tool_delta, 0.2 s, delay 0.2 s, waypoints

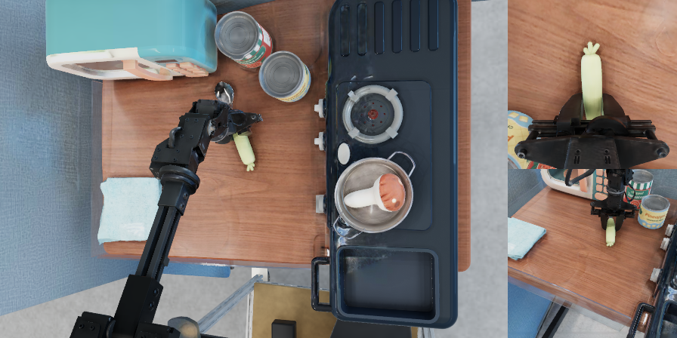R -241 728 44, -1 100 2, -95 -1 -32, 20. Camera 746, -28 96 -2, 96 28 0

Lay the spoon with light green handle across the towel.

R504500470500502498488
